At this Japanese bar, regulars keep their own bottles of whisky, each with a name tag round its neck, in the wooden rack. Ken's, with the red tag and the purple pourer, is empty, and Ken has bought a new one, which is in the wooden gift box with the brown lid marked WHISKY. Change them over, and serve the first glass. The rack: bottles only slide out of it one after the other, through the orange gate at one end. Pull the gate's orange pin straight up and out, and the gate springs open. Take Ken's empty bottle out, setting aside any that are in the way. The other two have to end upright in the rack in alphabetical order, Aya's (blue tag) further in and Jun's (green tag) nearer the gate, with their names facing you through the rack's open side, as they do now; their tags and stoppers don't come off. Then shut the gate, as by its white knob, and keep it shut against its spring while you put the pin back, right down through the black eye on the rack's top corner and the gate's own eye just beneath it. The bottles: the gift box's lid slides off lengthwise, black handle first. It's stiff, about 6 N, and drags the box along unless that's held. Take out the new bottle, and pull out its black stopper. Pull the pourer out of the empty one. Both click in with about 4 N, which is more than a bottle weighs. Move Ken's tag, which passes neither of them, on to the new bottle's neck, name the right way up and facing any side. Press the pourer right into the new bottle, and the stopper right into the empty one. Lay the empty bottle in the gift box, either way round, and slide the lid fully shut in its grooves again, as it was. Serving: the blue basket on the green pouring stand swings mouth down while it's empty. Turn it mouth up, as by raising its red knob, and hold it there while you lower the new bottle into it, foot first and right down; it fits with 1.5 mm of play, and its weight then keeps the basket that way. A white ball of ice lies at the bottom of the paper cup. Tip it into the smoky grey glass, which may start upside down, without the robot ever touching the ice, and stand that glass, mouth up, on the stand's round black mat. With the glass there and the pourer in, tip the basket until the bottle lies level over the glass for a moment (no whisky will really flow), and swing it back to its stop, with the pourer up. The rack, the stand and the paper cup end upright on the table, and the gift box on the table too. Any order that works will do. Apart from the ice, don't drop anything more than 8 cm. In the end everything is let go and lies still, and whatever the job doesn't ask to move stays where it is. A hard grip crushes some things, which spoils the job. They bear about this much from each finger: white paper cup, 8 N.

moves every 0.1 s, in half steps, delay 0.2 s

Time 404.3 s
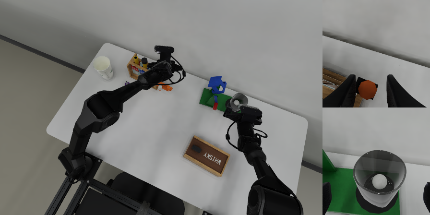C570 R594690320520552583597500477099 L508682372507577563599499489030

L483410457496508502513
L479382457496518500513
L466400467496532500506
L454428475494542501500
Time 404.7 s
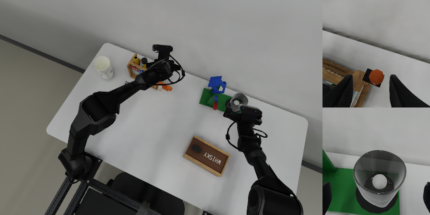C570 R594690320520552583597500477099 L505669366509578561599501485042

L444470483498542501500
L453492488504540498500
L466500489506534495500
L482494493506524495500
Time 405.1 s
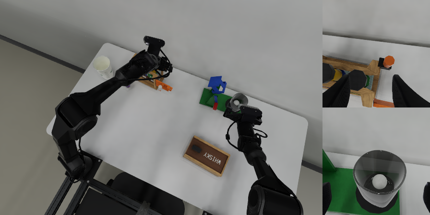C570 R594690320520552583597500477099 L495666364519581556594502465042

L493494494506516495500
L496498495506512493500
L496500495506508493500
L497500497506508495500
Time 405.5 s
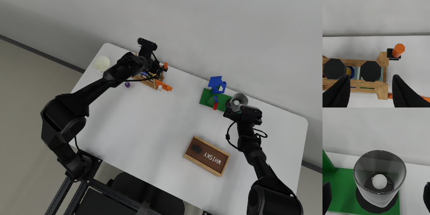C570 R594690320520552583597500477099 L492668362525580555590501457042

L497498499506506495500
L497496499506506495500
L497496499506506493500
L500492500506506493500
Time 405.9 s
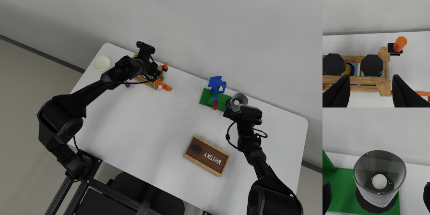C570 R594690320520552583597500477099 L491670362527579555589502455042

L504488500506504493500
L507484501505502496500
L507484501505502496500
L505484502505502496500
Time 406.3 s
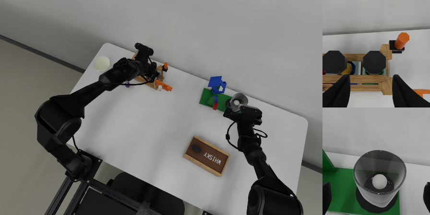C570 R594690320520552583597500477099 L490671361528578555588501453042

L505484502
L504486500
L504490498
L502496499
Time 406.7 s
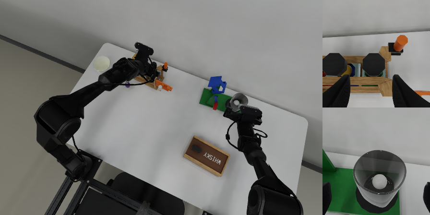C570 R594690320520552583597500477099 L490670362529577556588501453042

hold
hold
hold
hold
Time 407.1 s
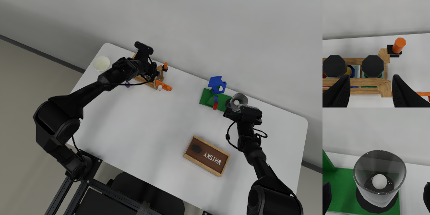C570 R594690320520552583597500477099 L491669362530577557588501452042

L507512510
L514522522
L517530529
L516536532
L514536531
L514534531
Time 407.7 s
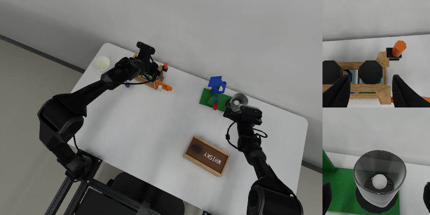C570 R594690320520552583597500477099 L493673365530577556588500452042

L510522522
L506512513
L501504508
L501502508
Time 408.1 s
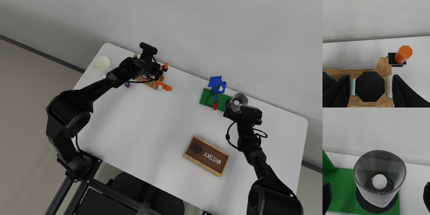C570 R594690320520552583597500477099 L494677367530577556588500452042

L501502508500498500460
L501502508500498500460
L500504504500498500474
L499504503500498500473
